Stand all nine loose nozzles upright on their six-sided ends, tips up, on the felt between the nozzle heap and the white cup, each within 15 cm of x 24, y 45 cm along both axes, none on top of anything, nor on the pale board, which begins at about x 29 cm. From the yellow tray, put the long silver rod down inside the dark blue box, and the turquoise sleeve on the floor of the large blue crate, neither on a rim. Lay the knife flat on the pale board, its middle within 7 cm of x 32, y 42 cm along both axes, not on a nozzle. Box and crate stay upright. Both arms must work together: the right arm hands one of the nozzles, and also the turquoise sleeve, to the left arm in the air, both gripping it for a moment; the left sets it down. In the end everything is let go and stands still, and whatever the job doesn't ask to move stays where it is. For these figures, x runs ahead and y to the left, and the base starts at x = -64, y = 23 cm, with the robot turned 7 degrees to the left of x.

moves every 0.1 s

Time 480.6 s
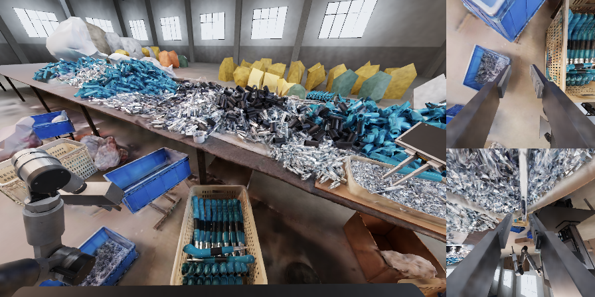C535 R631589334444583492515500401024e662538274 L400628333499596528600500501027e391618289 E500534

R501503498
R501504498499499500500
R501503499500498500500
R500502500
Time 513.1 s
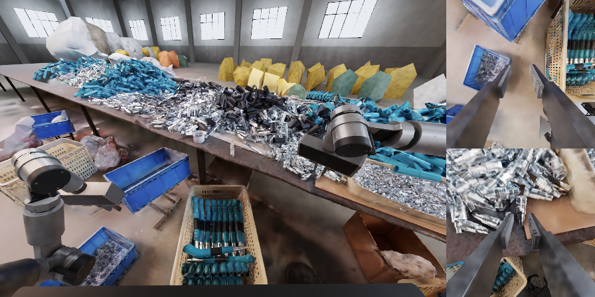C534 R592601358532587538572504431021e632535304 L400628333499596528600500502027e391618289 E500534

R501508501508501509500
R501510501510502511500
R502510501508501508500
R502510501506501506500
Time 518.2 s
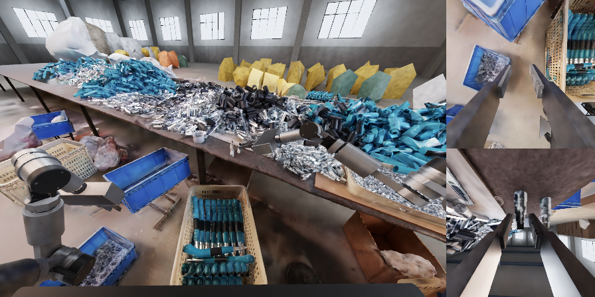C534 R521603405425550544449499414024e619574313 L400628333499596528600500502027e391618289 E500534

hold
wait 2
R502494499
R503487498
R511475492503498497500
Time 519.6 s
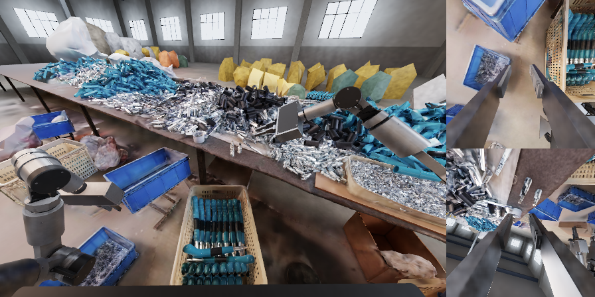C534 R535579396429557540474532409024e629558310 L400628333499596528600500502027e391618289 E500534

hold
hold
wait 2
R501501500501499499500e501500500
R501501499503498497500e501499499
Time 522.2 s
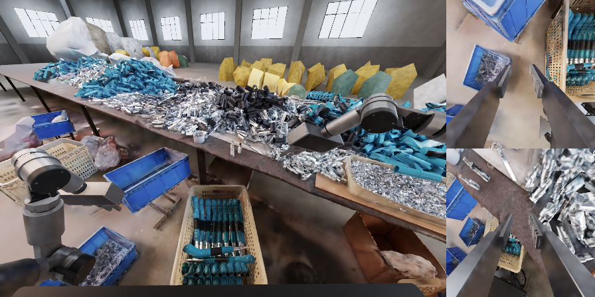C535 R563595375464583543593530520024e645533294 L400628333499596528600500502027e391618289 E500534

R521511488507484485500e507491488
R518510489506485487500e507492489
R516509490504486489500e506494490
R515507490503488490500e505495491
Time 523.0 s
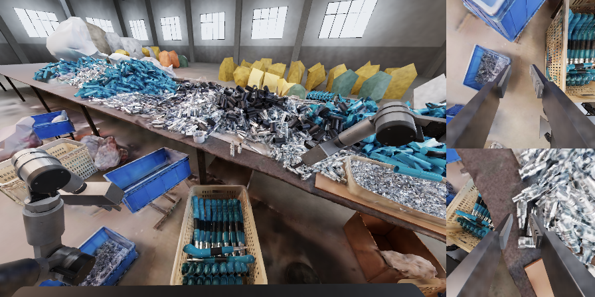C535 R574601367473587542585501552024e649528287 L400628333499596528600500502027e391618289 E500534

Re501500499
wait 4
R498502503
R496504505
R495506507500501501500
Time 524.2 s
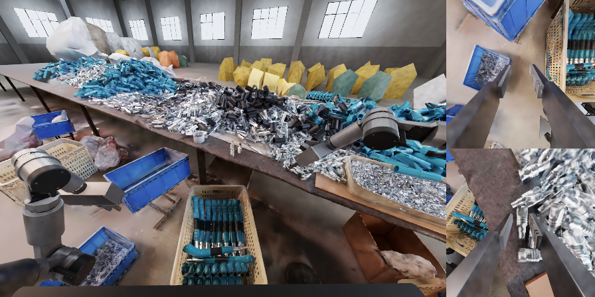C535 R572606371473586543586501552024e646529291 L400628333499596528600500502027e391618289 E500534

R499509501
R499507500
R499504499
R497502498
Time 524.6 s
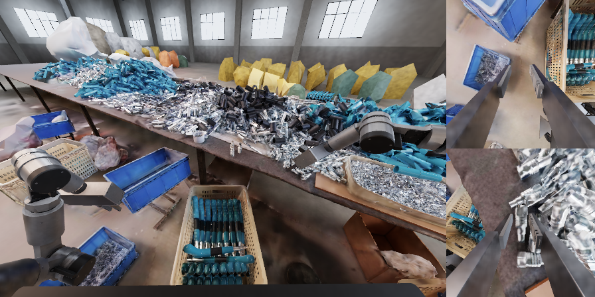C535 R572608371474586543586501551024e646530292 L400628333499596528600500502027e391618289 E500534

R494502496
R493502496
R492502496
R497497494
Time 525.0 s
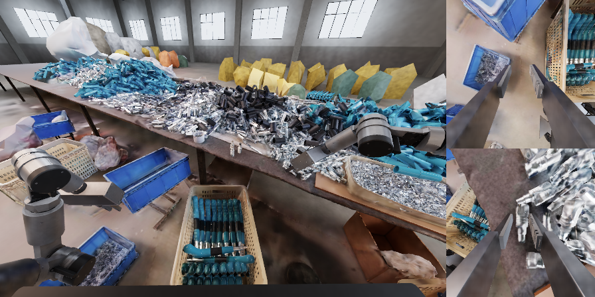C535 R569609370474586543586501551024e645530292 L400628333499596528600500502027e391618289 E500534

R502492492
R505487490
R507483488
R506487491
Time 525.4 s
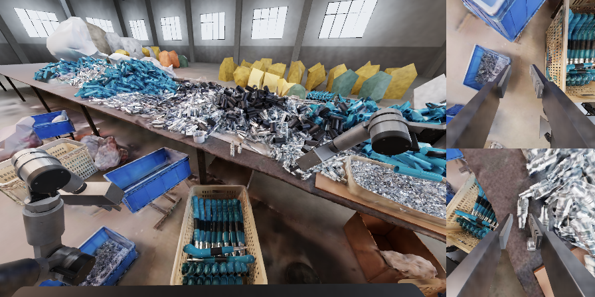C535 R571603365474586543586500551024e647528288 L400628333499596528600500501027e391618289 E500534

R504492494
R502497497
hold
hold
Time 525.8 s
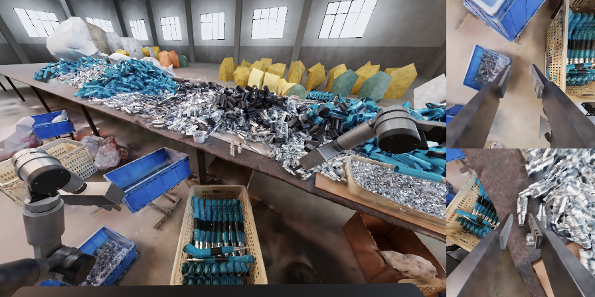C535 R572602364474587543586501551024e648527287 L400628333499596528600500502027e391618289 E500534

hold
R499503501499502500500
R499507502499503499500
R499509503500503499500
R499510503
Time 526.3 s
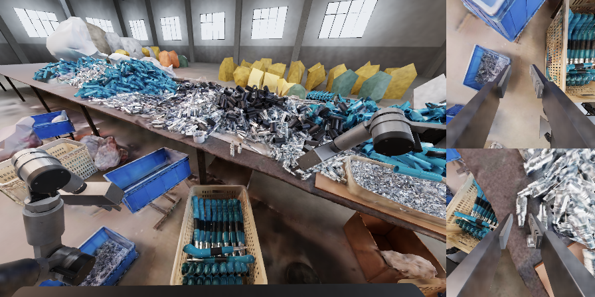C535 R572604365476587544588500548024e647527288 L400628333499596528600500502027e391618289 E500534

R499511501
R500511500
R500511500
R500510500
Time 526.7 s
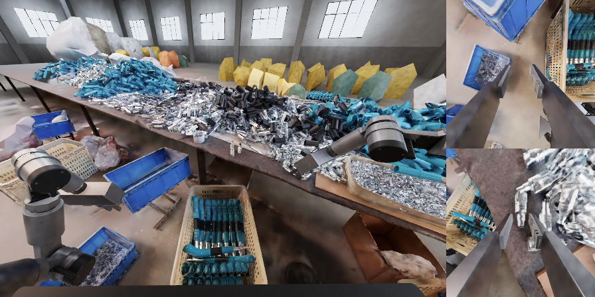C535 R572608365476587544588500548024e647528289 L400628333499596528600500502027e391618289 E500534

R500507500
R500505500
R500503500500501500476
R500501500500501500476
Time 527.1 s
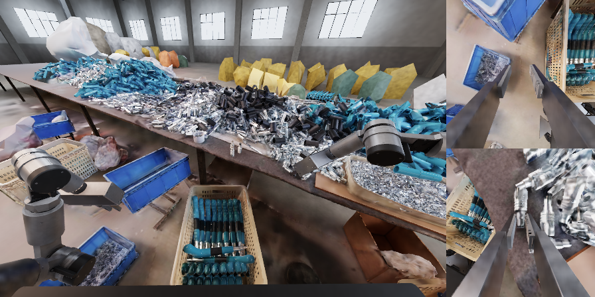C535 R572610365476587544588500547012e647529290 L400628333499596528600500502027e391618289 E500534

R500500500500500500487
R500500500500500500490
R500501500500500500490
R500501500500500500490
R498487501500501501490
R496474502
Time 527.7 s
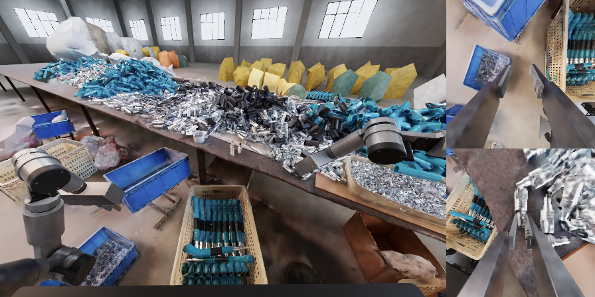C535 R572607365477587543588501547011e646528290 L400628333499596528600500502027e391618289 E500534

R488466507497505505490
R480463512494510508490
R483474509494509507490
R489485505495506506490
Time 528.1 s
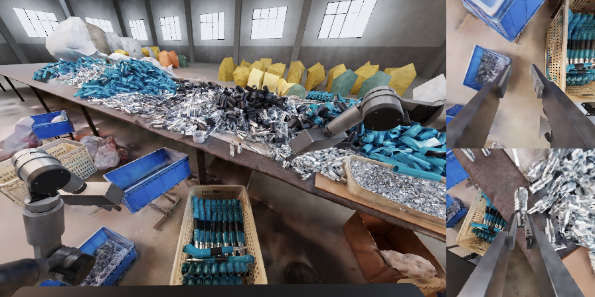C535 R564594369472587540592512537011e641524292 L400628333499596528600500502027e391618289 E500534

R495493502498503504490
hold
hold
hold
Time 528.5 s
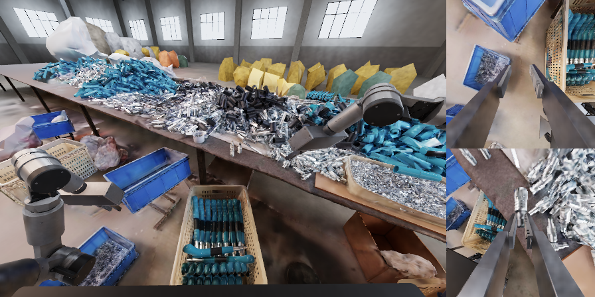C535 R564593369472587539593515535011e641524292 L400628333499596528600500502027e391618289 E500534

hold
R499501500499501501490e499500501
R495501501498503503490e498502503
R491501503497506506490e497504505
R487502505495510509490e496506507
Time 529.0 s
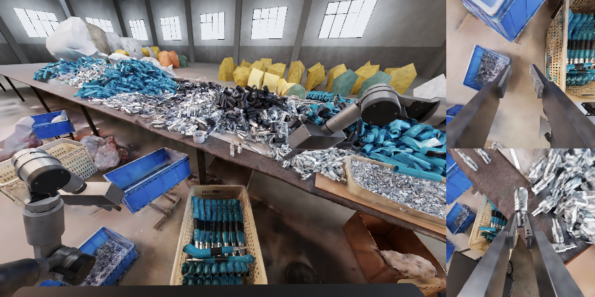C535 R562593370469587538594522527011e640525293 L400628333499596528600500502027e391618289 E500534

R483502506493513511490e495507509
R480502506491514514490e494509510
R477502507490516516490e494511511
R475503509488519517490e492513512
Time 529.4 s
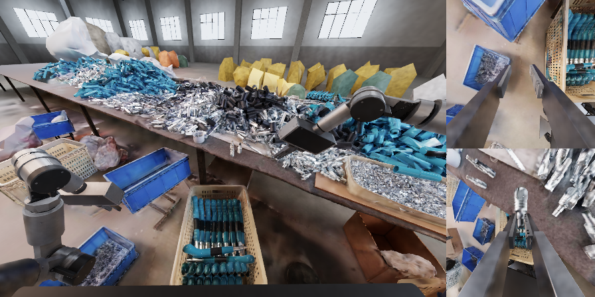C535 R553594373459584534590545499011e638529298 L400628333499596528600500502027e391618289 E500534

R472502510486520519490e491514513
R471502511484521520490e491516513
R472502511482522520490e491517513
R472502512480523521490e490518513
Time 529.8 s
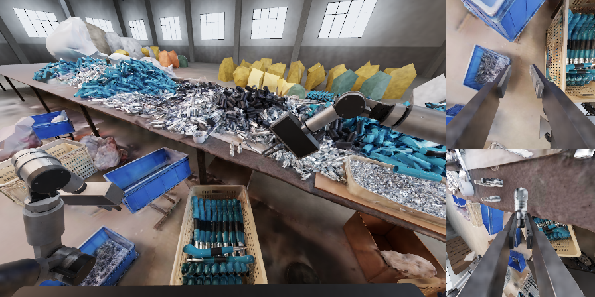C534 R541594378445578530565563457011e634535303 L400628333499596528600500502027e391618289 E500534

R473502512480523521490e491518512
R473501513479523521490e491519511
R476501514478522521490e490520511
R478503514477521520490e491520510
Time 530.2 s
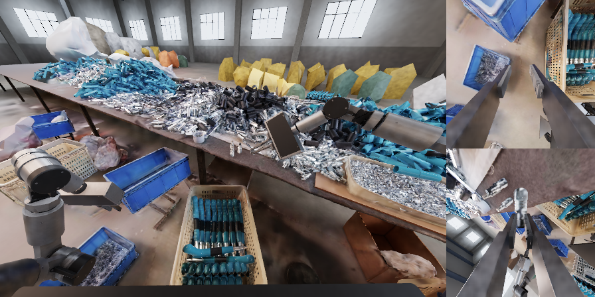C534 R530595383432568527524556421011e630543308 L400628333499596528600500501027e391618289 E500534

R480503514477520519490e490519509
R483503513478519518490e492518507
R485503513479517517490e492517506
R487503512481515515490e492516506
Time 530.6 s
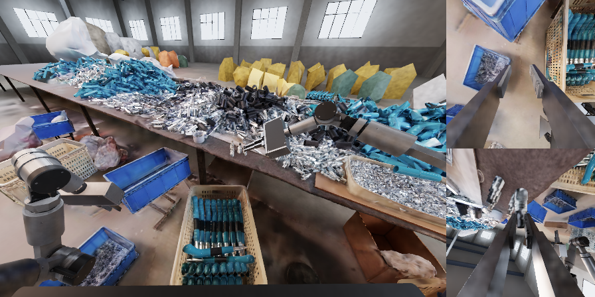C534 R523596389423557527487527405011e626550311 L400628333499596528600500502027e391618289 E500534

R489503511482514513490e493515505
R492503510485512511490e494513504
R494503508488509509490e496510503
R496503506491506507490e496507502
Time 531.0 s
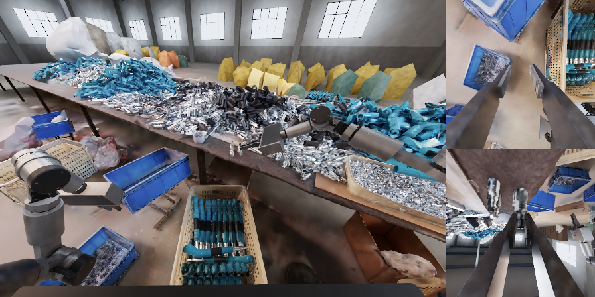C534 R520597393419551528469503405011e624555312 L400628333499596528600500502027e391618289 E500534

R497502503495503504490e498505501
Re500502500
hold
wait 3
R501503500
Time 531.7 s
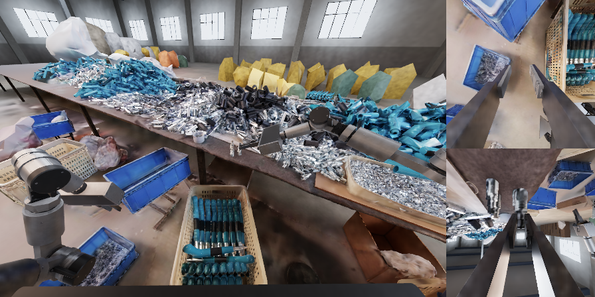C534 R519597393418550528468500405011e623556313 L400628333499596528600500502027e391618289 E500534

R502506500
R502508500
R502509500
R501510500
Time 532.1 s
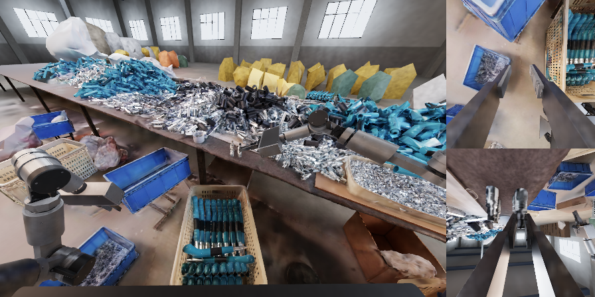C534 R520600393418550528468500405011e623558313 L400628333499596528600500502027e391618289 E500534

R501510500
R500507500
R500504500
R500502500500501500514
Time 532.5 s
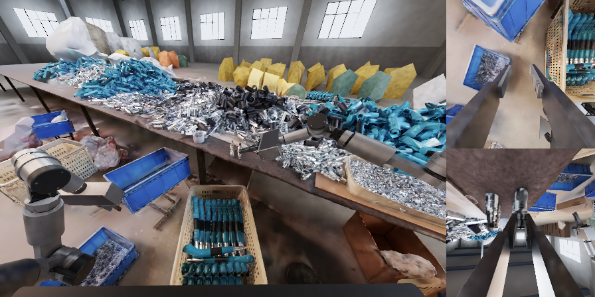C534 R520602393418550528467499406012e623559313 L400628333499596528600500502027e391618289 E500534

R500501500500501500514
R500500500500500500511
hold
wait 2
R502494500
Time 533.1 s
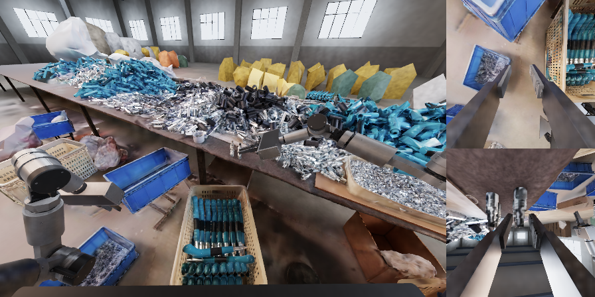C534 R520602393418550528467499406023e624558312 L400628333499596528600500502027e391618289 E500534

R504488499
R510477496502498497500
R516467494503496493500
R520463493504494489500
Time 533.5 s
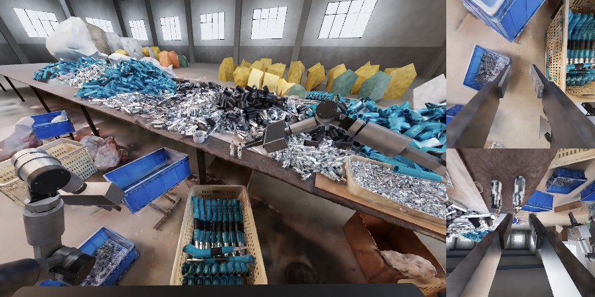C534 R525592391421555526472504404023e625551311 L400628333499596528600500502027e391618289 E500534

R520463491506491485500
R520462493507490485500
R520461493506491485500
R517466493506491485500
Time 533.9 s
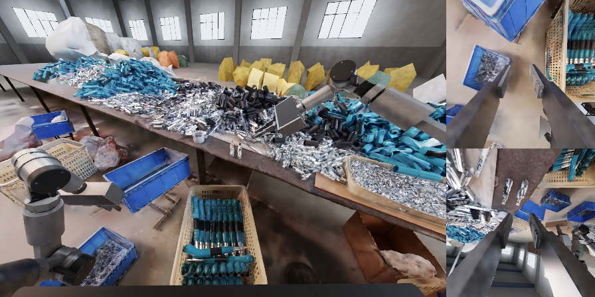C534 R534576388432570522488518402023e619536310 L400628333499596528600500502027e391618289 E500534

R515467493507491485500
R513473494507491484500
R510479496506490484500
R506486497505493488500
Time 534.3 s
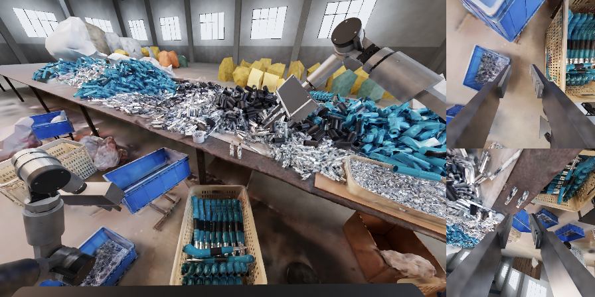C534 R540565386446581521506529404023e608525309 L400628333499596528600500502027e391618289 E500534

R504493498503496492500
R502497499502497496500
hold
hold
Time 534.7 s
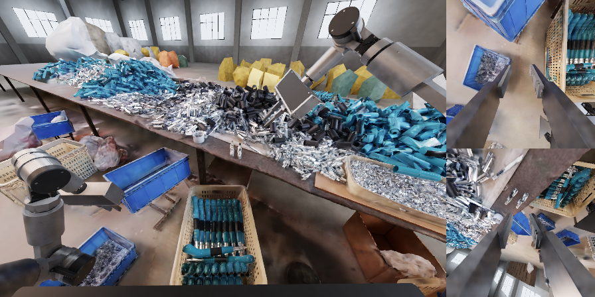C534 R540563386449584521511531406024e604522308 L400628333499596528600500502027e391618289 E500534

hold
hold
R501505499500499498500e498502501
R505518496500496493500e498506503
R512534491500492486500e499512506
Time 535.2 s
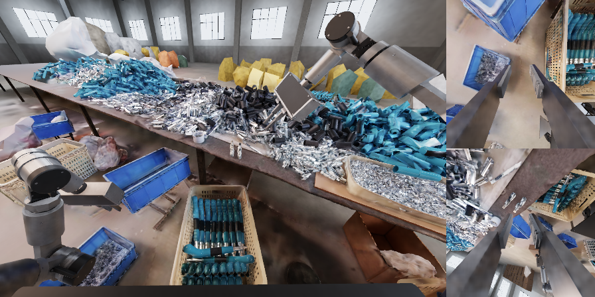C534 R543568385455587520518530406024e604524309 L400628333499596528600500502027e391618289 E500534

R518545488501489480500e501518508
R523551486502486476500e502523510
R527551486503483474500e501527510
R530546489504482473500e501529510
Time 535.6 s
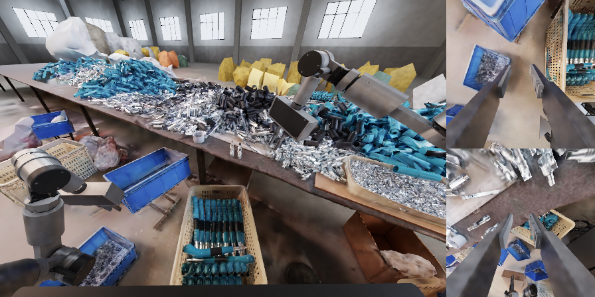C534 R553590379486598517549522415024e604534313 L400628333499596528600500502027e391618289 E500534

R529538492505482473500e500530509
R527530495507482475500e501532508
R523522497508483477500e502532507
R519514498508486480500e501529505
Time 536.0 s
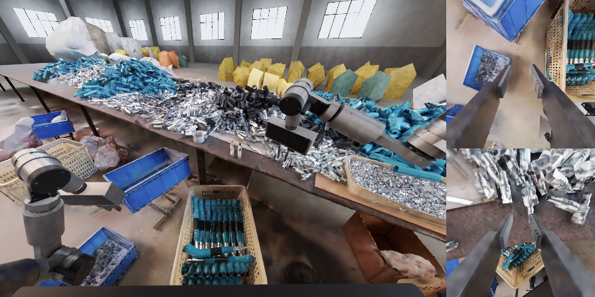C534 R564601377516594529574507434024e605547316 L400628333499596528600500502027e391618289 E500534

R513507500508488484500e501526503
R509504500507490487500e501522502
R506501500506493491500e501516501
R503500500504496495500e502510500
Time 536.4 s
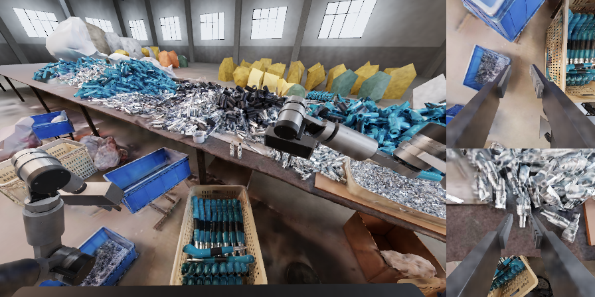C534 R567602377527587541583500445024e605555317 L400628333499596528600500502027e391618289 E500534

Re501504500
hold
hold
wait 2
R500504499500499500500
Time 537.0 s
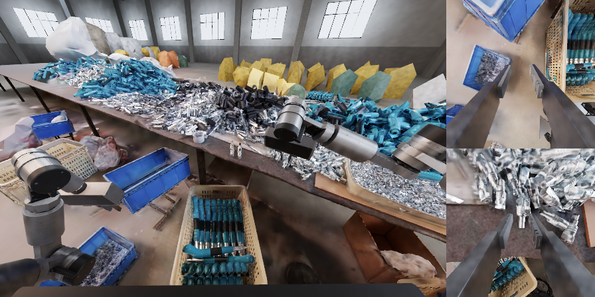C534 R567602377527587542584500445024e605556317 L400628333499596528600500502027e391618289 E500534

R500507498500498500500
R500509498499498501500
R501511499
R501511499
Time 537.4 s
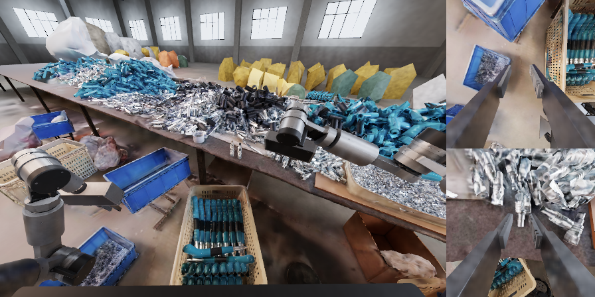C534 R567606377526587541585500447024e607558317 L400628333499596528600500502027e391618289 E500534

R500511500
R500511500
R500510500
R500507500
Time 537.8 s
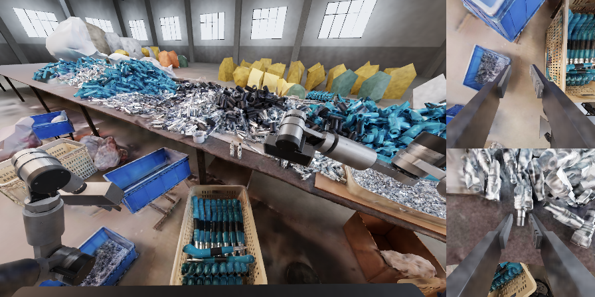C534 R567610377526587541585500447024e608560317 L400628333499596528600500502027e391618289 E500534

R500505500
R500503500500499500476
R500501500500499500476
R500500500500500500486
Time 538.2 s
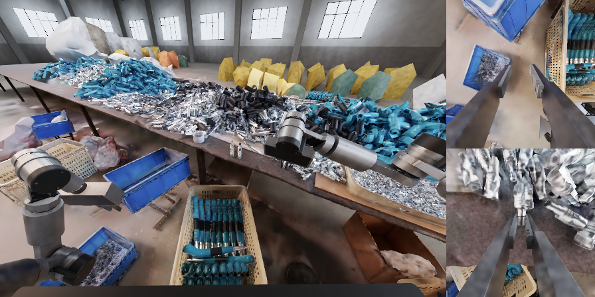C534 R567611377525587542585500448011e608561317 L400628333499596528600500502027e391618289 E500534

R500500500500500500490
R500500500500500500490
R500500500500500500490
R499496500
R499492500
R499484501500501501490
R499478501500501503490
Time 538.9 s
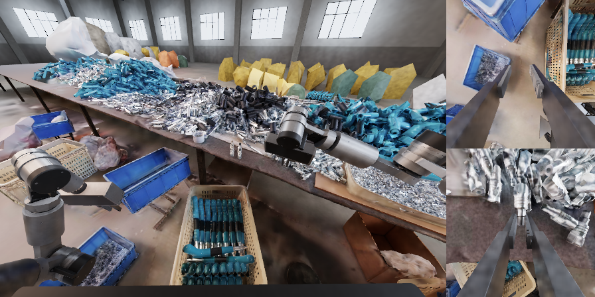C534 R567606377525588541585501448011e608558317 L400628333499596528600500502027e391618289 E500534

R493476504499503509490
R489475507497506514490
R488475507497507516490
R487475508497506517490
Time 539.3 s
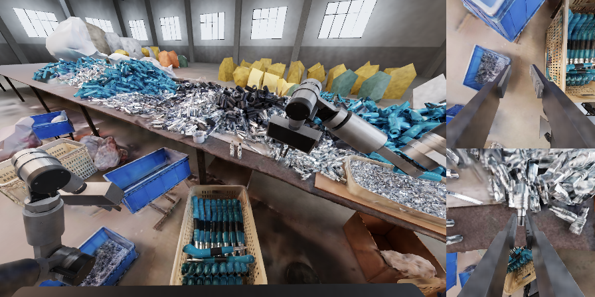C534 R563595379510593536579515440011e607553317 L400628333499596528600500502027e391618289 E500534

R487476508497506518490
R487475508497507518490
R487475508497507517490
R487475508497507517490
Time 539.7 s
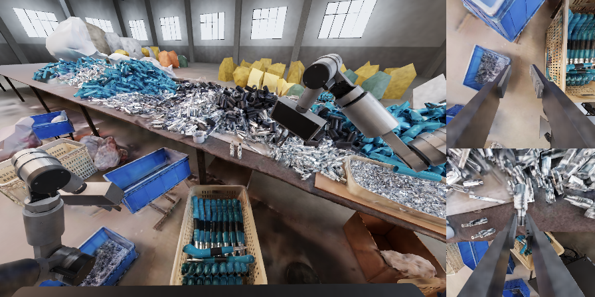C534 R557585383488594531566531432011e607549317 L400628333499596528600500502027e391618289 E500534

R488477507497507518490
R489479507496506518490
R491482506496506517490
R492486504497507517490
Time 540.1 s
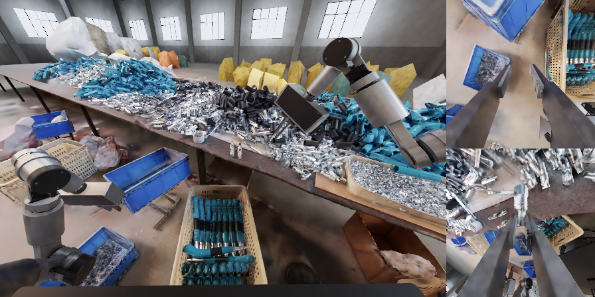C534 R552576385466590528549542424011e608547316 L400628333499596528600500502027e391618289 E500534

R495491503498506514490
R498495502498504510490
R499498501499502505490
hold
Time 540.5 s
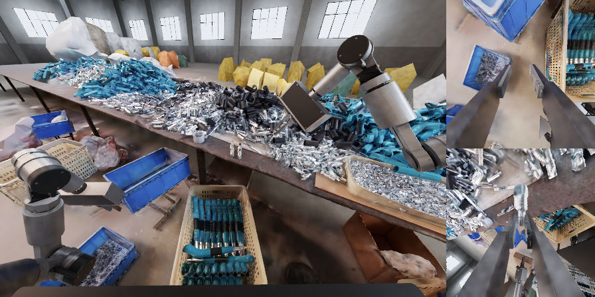C534 R552574386457586528539546420011e611549316 L400628333499596528600500502027e391618289 E500534

hold
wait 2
R498501502500501501490e500501500
R495504506500504504490e502503500
R490508511499507507490e506506499
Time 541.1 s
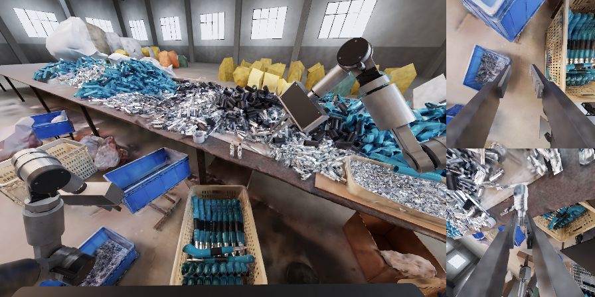C534 R549574388454584530534548419011e612551316 L400628333499596528600500501027e391618289 E500534

R485511515498510510490e508507498
R481514517497513513490e511511498
R480517517496515515490e513513497
R479518517494516518490e514514496
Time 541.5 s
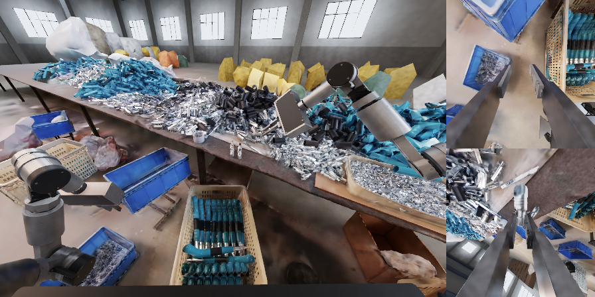C534 R541580395444575536505546412011e617555315 L400628333499596528600500502027e391618289 E500534

R479520514492516520490e515515495
R479521512491517521490e516515494
R482522510489516521490e515514494
R485521507488515520490e514513494
